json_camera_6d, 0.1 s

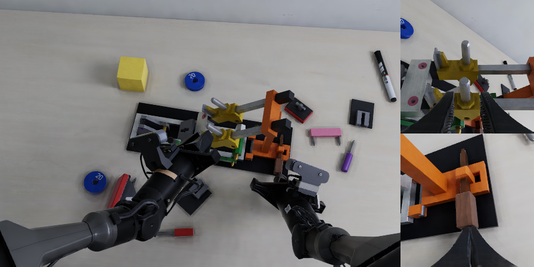R 173 101 960, -10 -38 92, 91 34 24, 0. L 1 12 853, 49 -59 65, 71 -17 -68, 25. Camera 951, 0 -41 -91
{"right": {"position": [0.173, 0.101, 0.960], "rotation": [0.407, -0.859, -0.311, 0.908, 0.343, 0.240], "gripper": 0.000}, "left": {"position": [0.001, 0.012, 0.853], "rotation": [-0.508, -0.793, -0.336, 0.712, -0.167, -0.682], "gripper": 0.025}}

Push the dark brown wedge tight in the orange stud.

{"right": {"position": [0.173, 0.090, 0.961], "rotation": [0.420, -0.851, -0.315, 0.902, 0.353, 0.247], "gripper": 0.000}, "left": {"position": [0.001, 0.012, 0.853], "rotation": [-0.508, -0.793, -0.337, 0.711, -0.165, -0.684], "gripper": 0.026}}
